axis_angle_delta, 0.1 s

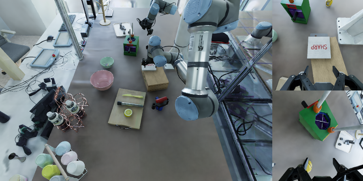R 323 -236 184, 20 -36 -91, 59 -70 40, 87. L 289 259 164, 0 -22 -97, -100 -3 0, 88. Camera 397 1114 1000, 1 -59 -81, -100 -2 1

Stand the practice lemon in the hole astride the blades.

right position: -5.4 -1.1 -5.2; rotation: -0.45 0.84 0.29 26.1; gripper: 8.8
left position: 0.0 0.0 0.0
